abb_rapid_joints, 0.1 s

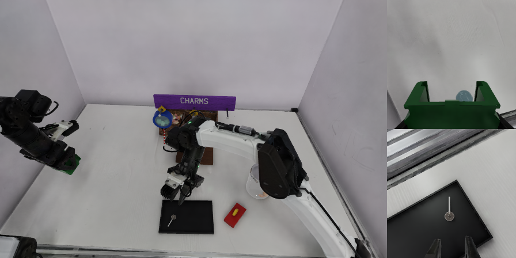R joints 53 145 129 -80 -36 -99, 201 31 70, -52 29 -80, 50 87 -1, 23. L joints -3 72 65 -69 4 16, 249 375 180, 25 -8 -97, -33 -94 -1, 74. Camera -163 -11 691, 75 0 -67, 2 -100 2
T_ROB_R: MoveAbsJ [52.9,144.6,128.7,-80.4,-36.1,-99.0], vmax, fine, tool0;
T_ROB_R: g_MoveTo 22.7;
T_ROB_L: MoveAbsJ [-3.0,71.8,64.9,-68.5,4.4,15.8], vmax, fine, tool0;
T_ROB_L: g_MoveTo 74.1;

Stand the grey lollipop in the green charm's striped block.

T_ROB_R: MoveAbsJ [53.0,144.6,128.1,-79.7,-36.2,-98.9], vmax, fine, tool0;
T_ROB_R: g_MoveTo 22.8;
T_ROB_L: g_MoveTo 68.3;
